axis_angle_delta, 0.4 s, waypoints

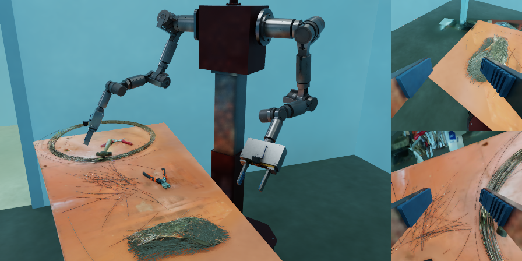R 425 -560 155, 46 -17 -87, -62 -76 -18, 74. L 472 371 221, 76 0 -65, 1 -100 0, 74. Base. Head -33 57. Camera 1518 878 839, -77 -54 -34, -58 82 0

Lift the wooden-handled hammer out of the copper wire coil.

right position: -14.9 -11.9 -7.1; rotation: 0.44 0.15 -0.89 54.8
left position: 0.0 0.1 0.0; rotation: 0.69 0.08 0.72 0.1
base: 0.0 0.0 0.0
head: 0.1 0.0
